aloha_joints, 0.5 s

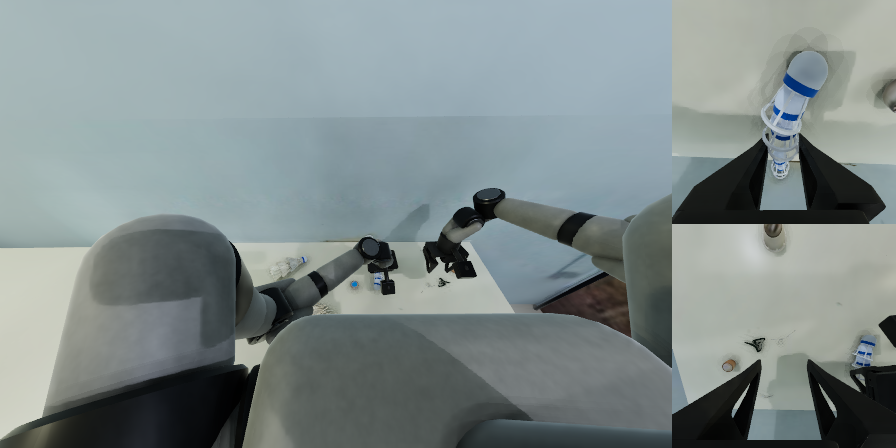R joints -36 58 -45 -91 -50 -72 -62, 384 -268 115, -22 0 -98, -3 100 0, 56. L joints -10 7 -51 -92 -101 -29 -77, 451 -91 25, 33 3 -95, -11 99 0, 35. Torso joints 680. Base. Camera 63 58 655, 70 1 -71, 0 -100 -1
[-0.176, 0.129, -0.896, -1.609, -1.755, -0.507, -1.350, 0.38, -0.628, 1.005, -0.794, -1.586, -0.866, -1.262, -1.080, 0.62, 0.680, 0.000, 0.000, 0.000]

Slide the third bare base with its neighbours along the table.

[-0.130, 0.162, -0.925, -1.676, -1.753, -0.458, -1.397, 0.34, -0.658, 1.002, -0.826, -1.575, -0.889, -1.257, -1.045, 0.64, 0.680, 0.000, 0.000, 0.000]
